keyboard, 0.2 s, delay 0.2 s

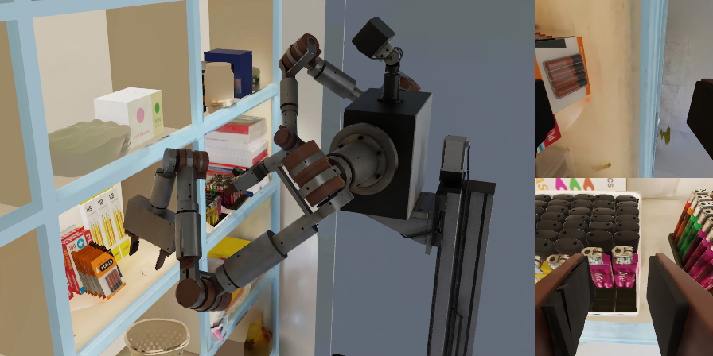R -122 718 1860, -77 58 27, 33 0 94, 29. L -304 710 1366, -27 95 14, 87 31 -39, 72. Camera 830, 0 34 94, 100 0 0

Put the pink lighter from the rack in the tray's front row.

R> d12 f1 w30 q1 x1
